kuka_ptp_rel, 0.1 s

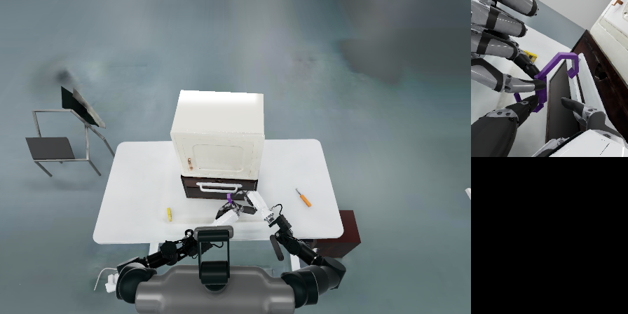R joints 22 -26 34 84 -81 -24 22, 398 -48 160, 15 94 -31, 87 2 48, 25, tips 10 114 203, 7 167 210, -5 121 139, -23 127 137, -41 133 146. L joints -19 8 -29 -95 -125 -6 16, 383 -30 165, 97 -10 -23, -4 -97 25, 14, tips 4 116 198, 6 160 203, 14 120 137, 31 123 129, 49 129 136. Camera -140 -47 1267, 57 0 -82, 2 -100 1

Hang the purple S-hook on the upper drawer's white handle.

R: PTP_REL {A1 -4.03, A2 -0.76, A3 4.61, A4 -0.02, A5 1.49, A6 0.22, A7 2.62}
R: GRIP(30.6)
L: GRIP(0.0)
